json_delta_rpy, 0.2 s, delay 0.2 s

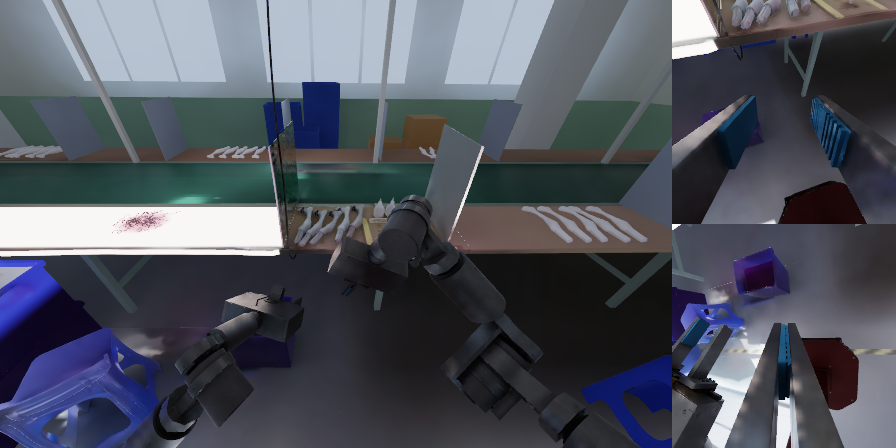R 432 -27 127, 24 32 -92, -9 -93 -35, 0. L 440 123 74, 77 -22 -60, -28 -96 -1, 44. Base. Camera 54 -1 585, 82 1 -57, 1 -100 1

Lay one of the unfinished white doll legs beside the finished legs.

{"base": {"forward": 10.1, "left": 0.0, "turn_left": -0.2}}
